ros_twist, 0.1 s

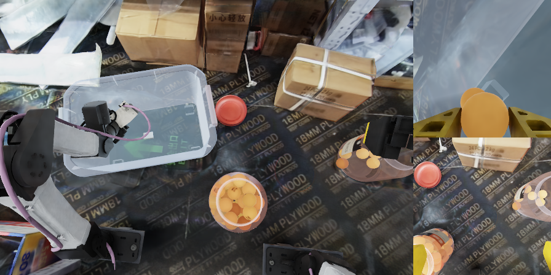R 276 -322 481, 45 -2 -89, -2 -100 1, 94. L 384 350 95, 59 21 -78, -48 -69 -55, 38. Camera 142 0 844, 26 3 -96, 10 -100 0

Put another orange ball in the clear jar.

right_twist: {linear: {x: 0.000, y: 0.000, z: 0.000}, angular: {x: 0.00, y: 0.00, z: 0.00}}
right_gripper: {position: 0.094}
left_twist: {linear: {x: -0.053, y: -0.065, z: 0.187}, angular: {x: -0.22, y: 0.37, z: -0.58}}
left_gripper: {position: 0.035}
